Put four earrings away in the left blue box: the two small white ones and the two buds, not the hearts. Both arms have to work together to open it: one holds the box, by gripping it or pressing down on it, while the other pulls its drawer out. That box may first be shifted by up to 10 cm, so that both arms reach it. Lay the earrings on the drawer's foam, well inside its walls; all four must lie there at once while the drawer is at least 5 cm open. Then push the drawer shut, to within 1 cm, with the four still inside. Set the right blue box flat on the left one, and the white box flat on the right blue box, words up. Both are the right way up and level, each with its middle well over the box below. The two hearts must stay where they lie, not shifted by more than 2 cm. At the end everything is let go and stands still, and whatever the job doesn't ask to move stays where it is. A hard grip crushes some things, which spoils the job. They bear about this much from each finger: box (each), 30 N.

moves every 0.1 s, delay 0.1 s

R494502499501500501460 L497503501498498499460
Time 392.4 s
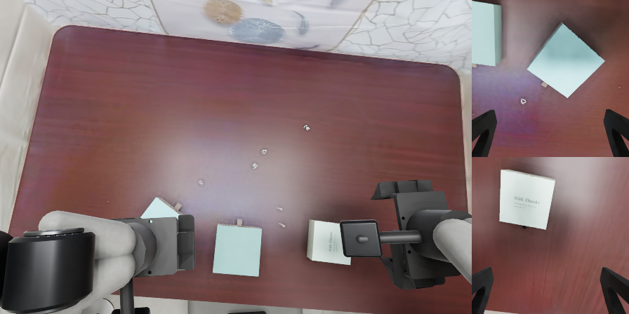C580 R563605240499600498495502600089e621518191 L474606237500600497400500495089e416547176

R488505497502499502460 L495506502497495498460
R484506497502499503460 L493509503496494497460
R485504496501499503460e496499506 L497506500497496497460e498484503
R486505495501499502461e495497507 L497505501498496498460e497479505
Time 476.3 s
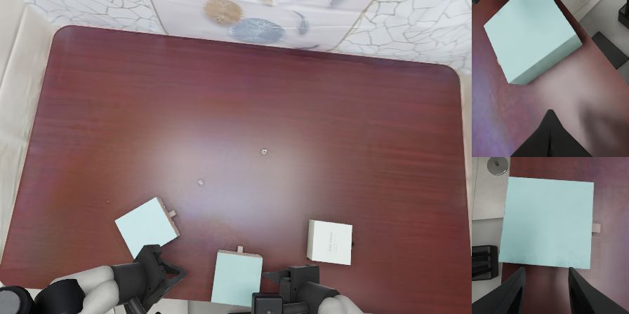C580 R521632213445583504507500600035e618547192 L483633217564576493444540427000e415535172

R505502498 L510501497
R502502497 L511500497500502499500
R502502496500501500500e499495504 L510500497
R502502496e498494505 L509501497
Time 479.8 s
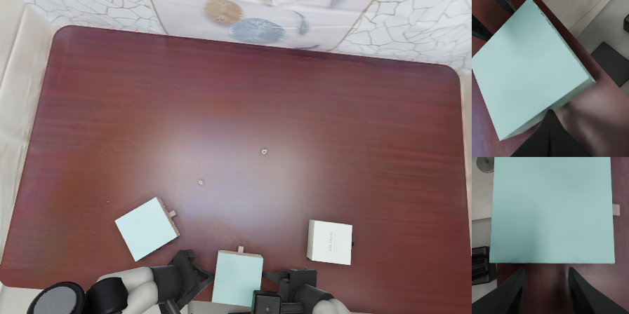C580 R521641210446584507513500599035e615551195 L495641214567574490441543431000e417548172

R492500504 L507500501
R492499504 L505500501
R493498504 L505499500
R494494503e501505497 L505494500
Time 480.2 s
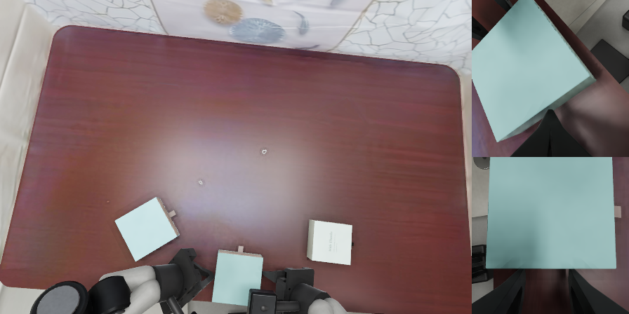C580 R521642210448585507513499599035e614552195 L495642214565575490441542431000e417548172

R494489503e502503496 L505490500
R494481502 L505482499
R494475502 L503476498
R493480503 L503482500
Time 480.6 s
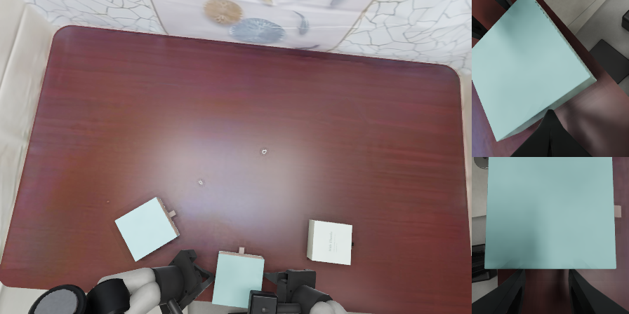C580 R521638210448585507514500599035e615552194 L495638214565576490441542431000e417546172

R494489503 L504490500
R495495501 L505496498
R495495500 L505496498
R495495500 L505496498
R495495501 L505496498
R495496501 L504496498
R495496501 L504496499
R486485506500500502500 L497486503498502500500
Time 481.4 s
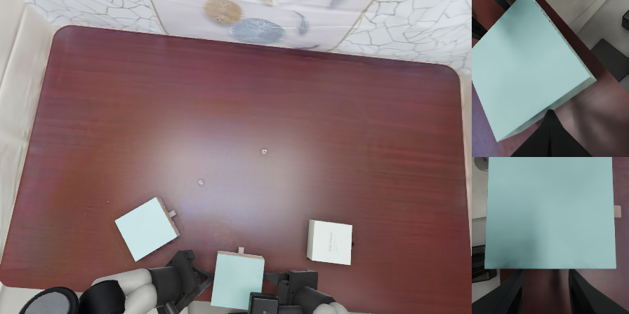C580 R520637211448585508514499599035e615551195 L495636215565576491441542431000e416542172

R478475511500500503500 L489477508498504502500
R475476515502498505500 L486478510499503502500
R478484515503496505500 L489486509500500501500
R482490511501495504500 L492492504499499501500
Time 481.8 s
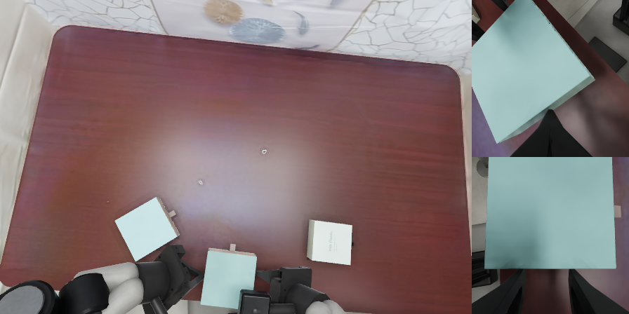C580 R515631213446584506512500599035e614551197 L489630217561578487438538431000e415537173

R481490511501495504500 L491492505499499501500
R481489513502495504500 L491492506499499501500
R481489513502495504500e490496515 L491492506499499501500
R485491509501496503500e493495513 L496494504
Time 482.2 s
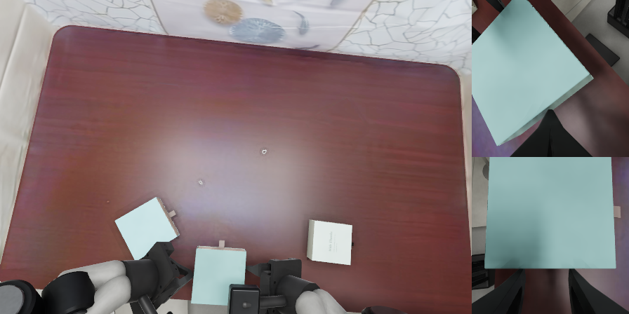C580 R510630217444583503506501600035e611551200 L485628219559580487438534429000e415533173

R485493509501496504500 L495495504499500500500
R483494509501495504500 L493497503498499500500
R480494512501494504500 L491496506499498500500
R479493514502493505500 L490497507499498501500
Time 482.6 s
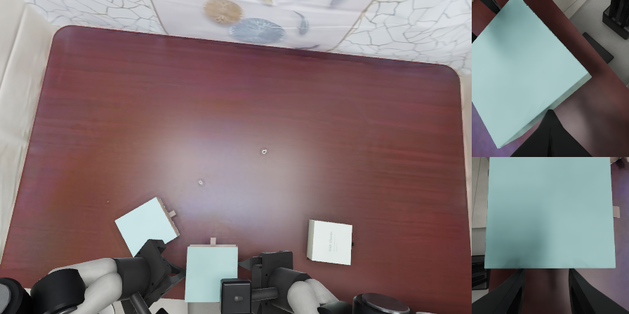C580 R507630219443582498501503600035e609551204 L481628219558580486439531427000e415532173

R479493514502493505500 L490496507499498501500
R480493513502494504500 L491496506499498501500
R480493512502494504500 L492496506499498501500
R480493513502494505500 L492496507499499501500
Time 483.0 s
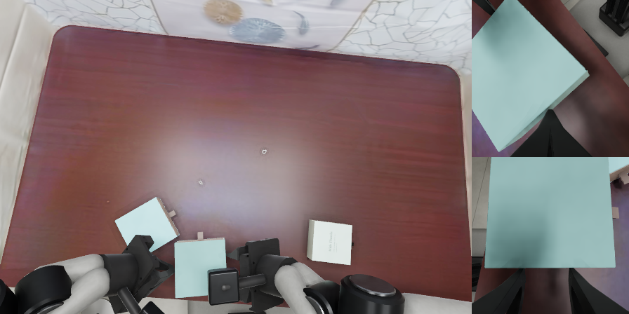C580 R502630222441580494493502600035e605552207 L476628221555582486441527424000e415530173

R480492513501494505500 L491496508499498500500
R480492513501494504500 L491497507498498500500
R480493512501494504500 L492497506498498501500
R480493512502494505500 L492496507499498501500
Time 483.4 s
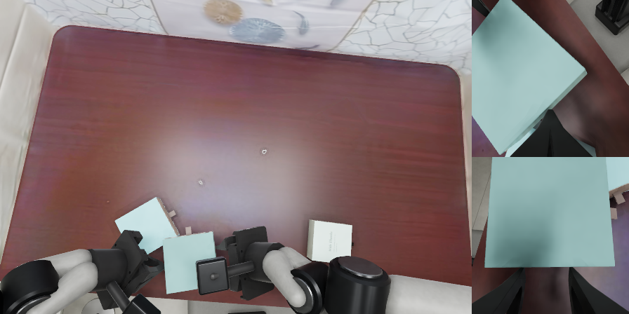C580 R497629226439579489486503599036e602553210 L472628222553583484442522421000e415529173

R480493512502494505500 L492496509499498500500
R480493512501494504500 L492496509499498500500
R480493511501494504500 L492496508499498500500
R481494511501494504500 L493496509499498500500
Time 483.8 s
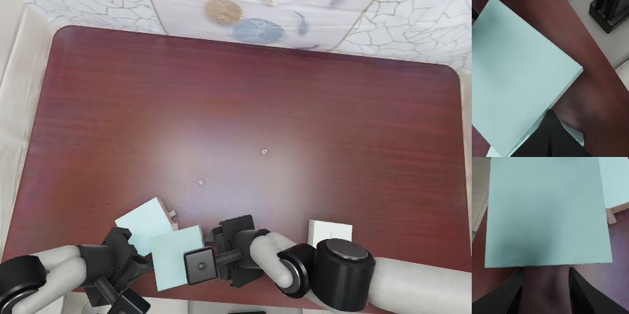C580 R492629229438577485479502598036e598554213 L467628223552584483445518419000e415528173

R480494511500494504500 L493496509499498500500
R480493511500493504500 L493496510500498500500
R481493510501493504500 L493496510500498500500
R481494509501494503500 L493495510499498500500
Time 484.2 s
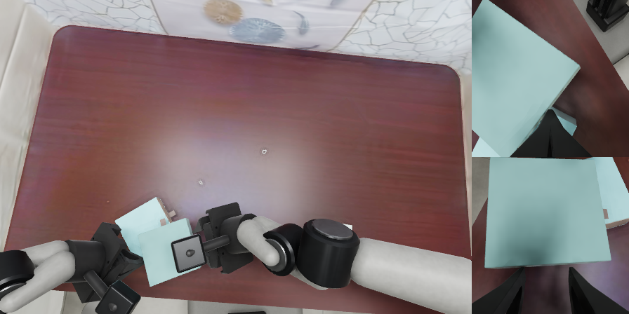C580 R487629233437575480471502596036e593555215 L463628225550584482447514416000e415528173

R481494509500494503500 L493495510499498500500
R486494507500496503500 L497495509
R486494506501496503500 L497496509501499499500
R485496506500495503500 L496496510500499500500
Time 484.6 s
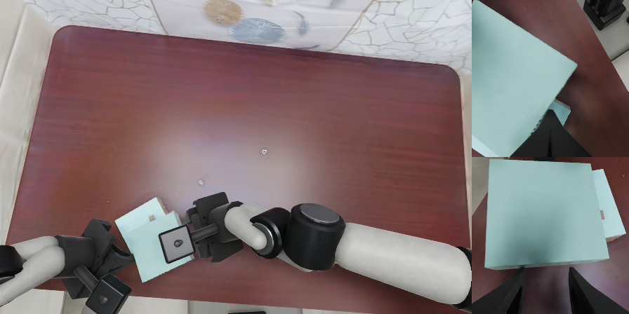C580 R483629236437574476466502594036e589556217 L459628225550585481449511415000e415528174

R481495509500494503500 L493495512499498500500
R481495509500494504500 L492495512499498500500
R481495508500494504500 L492496512500498500500
R482496508499494503500 L493496512500498500500
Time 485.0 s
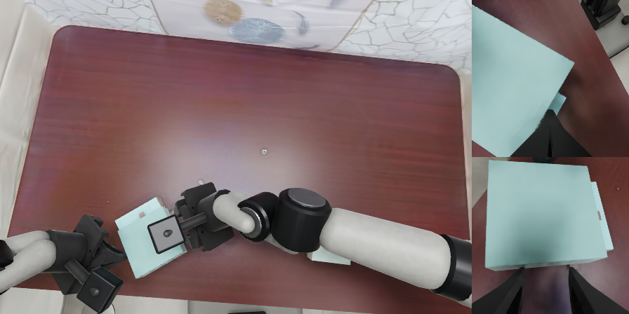C580 R478628240437572471459500591036e584557219 L455628227549585479451507413000e415529174

R483496507499494503500 L492495512500498500500
R482498505499494503500 L492497511500498500500
R483501505499494503500 L492500511500498500500
R483502505499494503500 L492502511499498500500
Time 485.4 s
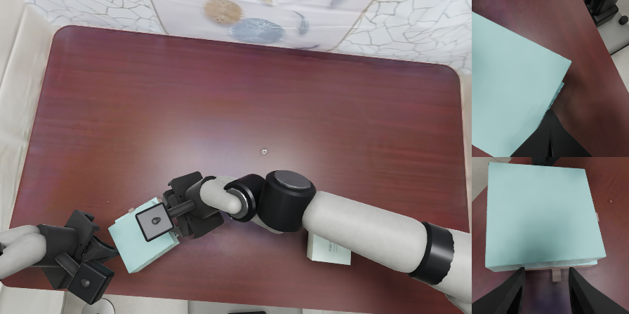C580 R473629243438570466453501588036e578558221 L451629229548585478453503412000e415530175

R488500502499497502500 L496500510
R492504499 L499504508
R495510498 L502509506
R495509497 L502507506
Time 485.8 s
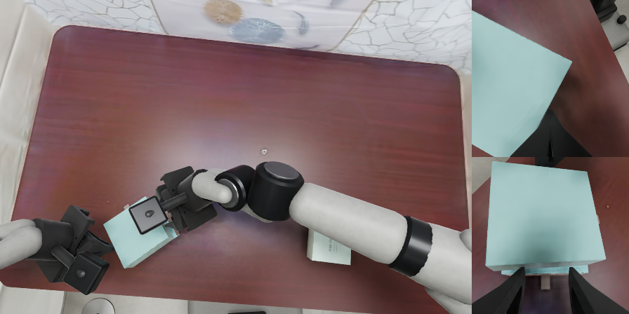C580 R471631244438570464451501587036e574560221 L449631230547585477454502411000e415532176

R496505497 L503506505
R495503498 L501505506
R495501498 L500503505
R496498498 L500500504
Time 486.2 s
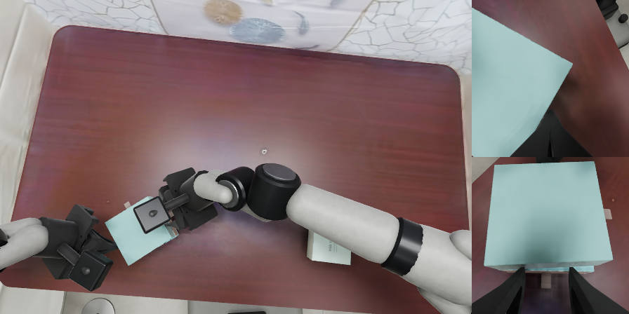C580 R471634244438570464451501587036e574561221 L450633230548585477454502411000e415535176

R500498500 L497499503
R503498501 L494499501
R506497503 L490499499
R508498505 L488498499
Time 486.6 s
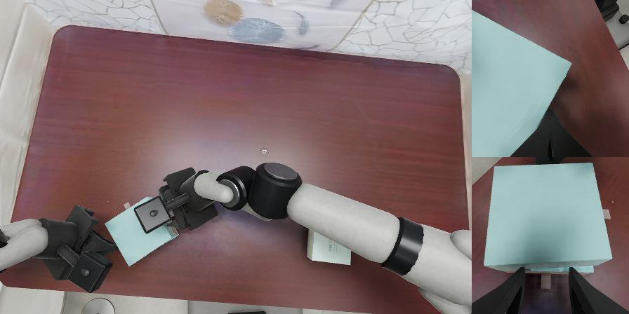C580 R471633244437569464450500587036e574561221 L450633230550584477453504412000e415535176

R508498505 L487498499
R509500505 L487498500
R507488504 L491486502
R504474504 L493473503
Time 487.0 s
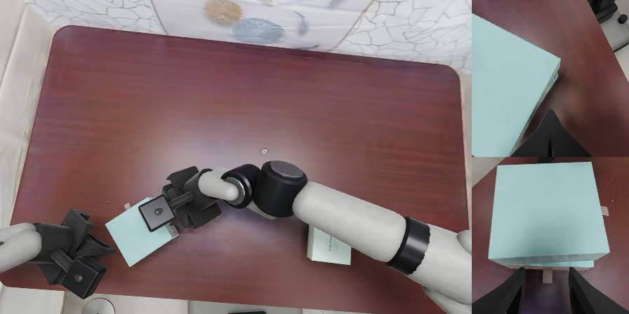C580 R473631244436568463450500586036e575560221 L448631228550584478454504411000e415532175

R503480504 L493479503
R505495504 L492490505
R507505503 L494498502
R506505502 L495500501
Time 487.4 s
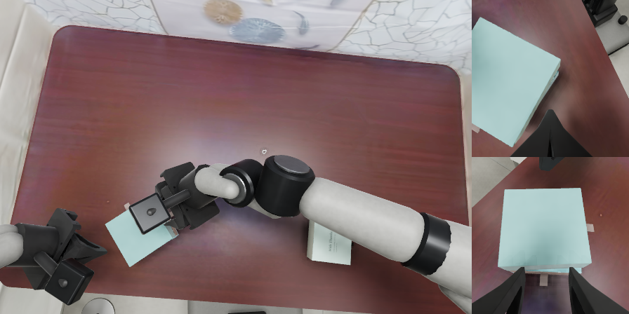C580 R472624245436568463449498586036e577557222 L447626229550584479454505411000e415528175

R505505502 L495500502
R505505501 L496500502
R504504501 L497499502
R503502501 L498499501
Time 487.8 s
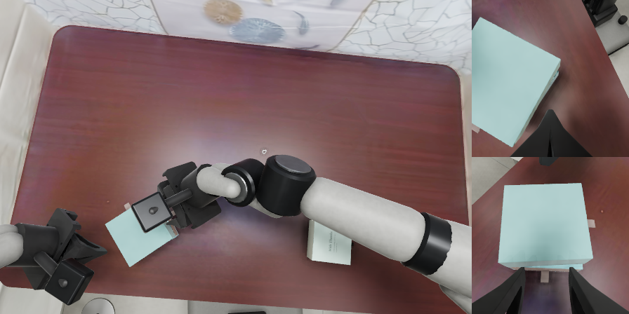C580 R473625246437568463450499586036e577557222 L447626229550584479454505411000e415528175

hold
hold
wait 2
R504496499500497500540 L498498505501500501540
R509492498501495500540 L497496509502500502540
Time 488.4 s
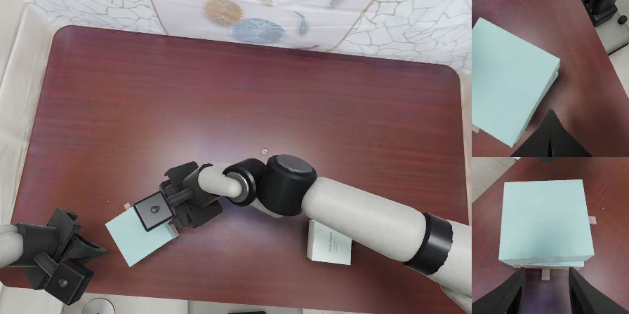C580 R474626245438568462449501586049e578557222 L447626229549584479454505411008e415528175

R510490498501495500540 L497495510502500503540
R510492498502495501521 L497494512502500503540
R510495496501494501509 L497495511502500502540
R513499496501494500500 L497496511502500502535
